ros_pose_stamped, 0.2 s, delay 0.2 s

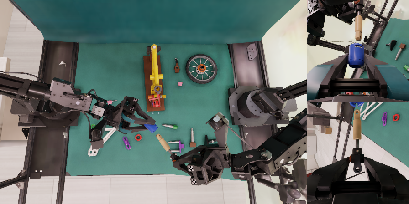R -219 -56 318, -9 80 -60, 27 -56 -78, 25. L -110 27 296, -33 -94 -12, -38 25 -89, 27. Camera -150 25 793, 22 -2 -97, 0 -100 2
right_pose: {position: {x: -0.2188, y: -0.0556, z: 0.3179}, orientation: {x: -0.883, y: -0.141, z: -0.023, w: 0.447}}
right_gripper: {position: 0.0253}
left_pose: {position: {x: -0.1103, y: 0.0265, z: 0.2962}, orientation: {x: 0.046, y: -0.747, z: 0.611, w: 0.257}}
left_gripper: {position: 0.0268}

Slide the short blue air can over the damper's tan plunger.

right_pose: {position: {x: -0.2186, y: -0.0557, z: 0.3177}, orientation: {x: -0.883, y: -0.141, z: -0.023, w: 0.447}}
right_gripper: {position: 0.0000}
left_pose: {position: {x: -0.1143, y: 0.0218, z: 0.2955}, orientation: {x: 0.047, y: -0.747, z: 0.609, w: 0.261}}
left_gripper: {position: 0.0000}
